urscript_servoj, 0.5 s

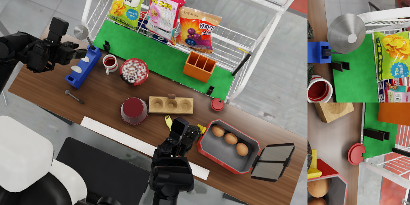R joints 19 -28 -7 -134 -49 64 -48, 402 -375 101, 66 -35 -66, -19 -93 31, 0. L joints -26 25 -12 -109 105 76 80, 507 168 179, 57 -8 -82, -12 -99 1, 34. Camera 175 -279 1249, 22 9 -97, 39 -92 0
servoj([0.3266, -0.4958, -0.1264, -2.3364, -0.8611, 1.1156, -0.8327]) # right
rq_move(255) # right
servoj([-0.4457, 0.4362, -0.2107, -1.9004, 1.8398, 1.3232, 1.3893]) # left
rq_move(161) # left

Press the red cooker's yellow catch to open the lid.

servoj([0.3265, -0.4959, -0.1258, -2.3314, -0.8613, 1.1212, -0.8303]) # right
